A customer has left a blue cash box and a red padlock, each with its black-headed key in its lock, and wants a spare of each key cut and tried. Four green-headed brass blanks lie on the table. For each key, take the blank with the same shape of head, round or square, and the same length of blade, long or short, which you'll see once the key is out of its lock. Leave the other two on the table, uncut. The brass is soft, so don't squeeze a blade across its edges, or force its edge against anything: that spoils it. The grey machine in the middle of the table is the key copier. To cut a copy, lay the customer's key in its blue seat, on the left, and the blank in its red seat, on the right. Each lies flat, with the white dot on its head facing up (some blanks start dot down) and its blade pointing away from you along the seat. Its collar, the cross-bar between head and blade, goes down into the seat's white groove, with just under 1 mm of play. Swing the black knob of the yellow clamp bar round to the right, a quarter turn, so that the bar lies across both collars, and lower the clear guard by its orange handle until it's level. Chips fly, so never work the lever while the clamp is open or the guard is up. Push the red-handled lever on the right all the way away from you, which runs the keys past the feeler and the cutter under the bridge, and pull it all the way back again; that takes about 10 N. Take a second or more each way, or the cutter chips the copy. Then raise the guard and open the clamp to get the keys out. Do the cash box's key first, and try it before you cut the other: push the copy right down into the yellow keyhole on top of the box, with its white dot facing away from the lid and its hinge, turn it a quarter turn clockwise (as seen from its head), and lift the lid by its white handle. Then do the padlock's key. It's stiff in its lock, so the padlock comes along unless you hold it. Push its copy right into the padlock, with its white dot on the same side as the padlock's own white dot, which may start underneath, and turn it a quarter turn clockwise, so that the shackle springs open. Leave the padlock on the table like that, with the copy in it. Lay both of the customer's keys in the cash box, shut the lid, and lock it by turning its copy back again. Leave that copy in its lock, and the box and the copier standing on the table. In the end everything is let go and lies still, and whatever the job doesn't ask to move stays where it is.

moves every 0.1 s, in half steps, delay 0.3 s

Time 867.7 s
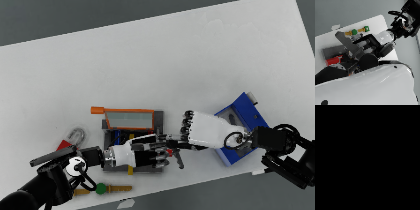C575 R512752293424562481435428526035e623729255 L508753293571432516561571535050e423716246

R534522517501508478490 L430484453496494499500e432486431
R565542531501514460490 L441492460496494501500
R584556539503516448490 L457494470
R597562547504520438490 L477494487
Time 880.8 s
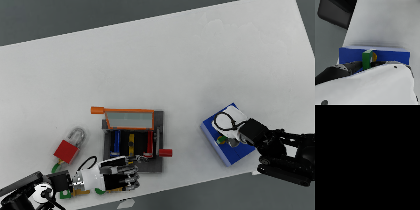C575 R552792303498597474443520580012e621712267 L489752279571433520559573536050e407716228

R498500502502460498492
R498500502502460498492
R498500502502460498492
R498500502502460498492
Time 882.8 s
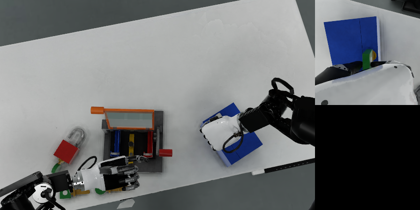C575 R551792303520598506415520452012e607697279 L489752279571433520559573536051e407716228

R494500499502488500492
R494500499
R494500499
R494500499
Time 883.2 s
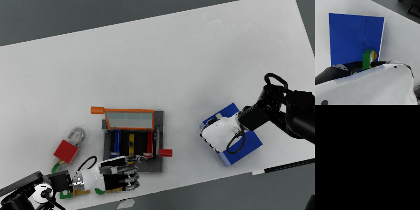C575 R551792303519598510423521440012e603694281 L489752279571433520559573536051e407716228

R494500499
R494500499
R494500499
R494500499
R494500499500498502528
R494500499500498502528
R494500499500500502518
R498500502500500500505
hold
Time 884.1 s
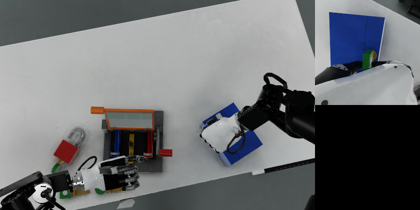C575 R551792303519598510424521439021e602694281 L489752279571433520559573536051e407716228

hold
hold
R496476503
R493454505500502500500
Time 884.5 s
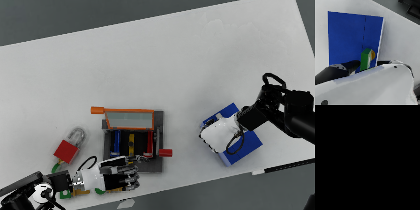C575 R550792303518598510424521439029e602693282 L489752279571433520559573536051e407716228

R452452510501524504500
R418462508501548510500
R412504497496548514500e466492512
R418540491493540511500e455516522
R447552491494526503500
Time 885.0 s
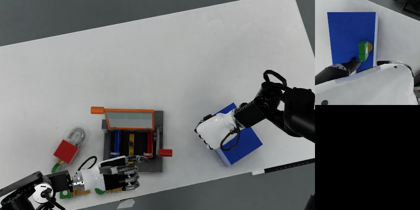C575 R544785304517598507415519450029e599688282 L489752279571433520559573536051e407716228

R465546491496516503500
R489526494498508502500
R497508496
hold
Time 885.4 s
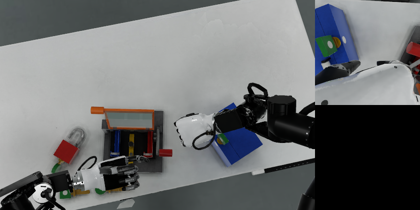C575 R530791303511599500404511473029e593690285 L489752279571433520559573536051e407716228

hold
hold
hold
hold
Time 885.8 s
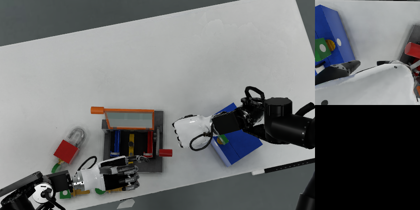C575 R529793303511599499404510475030e592692285 L489752279571433520559573536051e407716228

hold
hold
hold
hold
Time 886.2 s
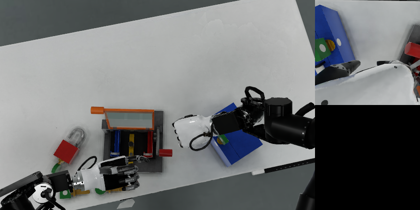C575 R529793303511599499404510475030e592692285 L489752279571433520559573536051e407716228

hold
hold
hold
hold
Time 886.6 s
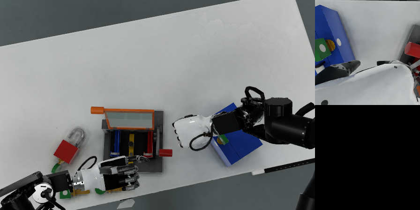C575 R529793303511599499404510476030e592692285 L489752279571433520559573536051e407716228

done
